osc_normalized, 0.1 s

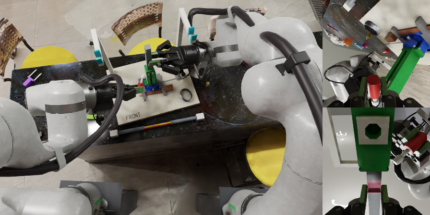R 483 62 229, -31 91 28, -95 -32 0, 19. L 394 109 179, 36 -78 -51, 53 62 -58, 18. Camera 75 5 917, 32 2 -95, 4 -100 -1

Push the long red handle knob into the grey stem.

[0.000, 0.000, 0.000, 0.000, 0.000, 0.000, 1.00, -0.010, -0.028, -0.003, -0.037, 0.055, 0.052, 1.00]
